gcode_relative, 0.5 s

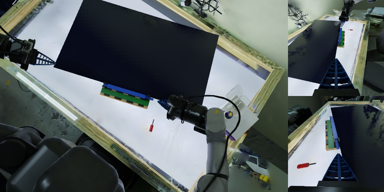R 436 -65 47, -15 81 -57, 98 18 0, 0. L 271 396 186, 41 -75 -53, -88 -48 1, 0. Camera 249 -66 927, 18 9 -98, 60 -80 4

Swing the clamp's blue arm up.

T1 G91 G1 X-4.7 Y15.1 Z-14.6 A0.1 B-0.2 C-0.6 S0.0
